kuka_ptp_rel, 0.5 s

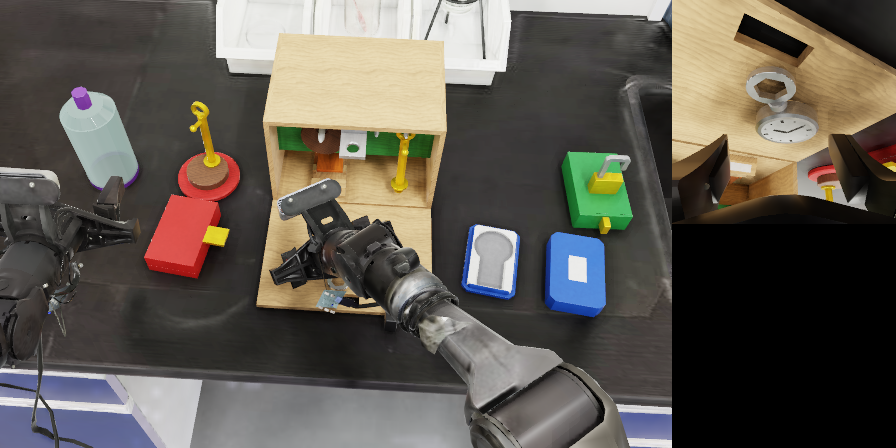R joints 36 137 -108 -5 30 10, 498 38 44, 53 30 -79, -49 87 0, 70. L joints 0 90 -45 0 -23 0, 460 306 217, 96 0 -29, 1 100 1, 63. Camera 17 -17 816, 56 4 -82, 7 -100 0

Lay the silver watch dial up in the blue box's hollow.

R: PTP_REL {A1 -0.06, A2 1.15, A3 -0.68, A4 0.01, A5 -0.38, A6 -0.04}
R: GRIP(68.1)
L: GRIP(62.6)
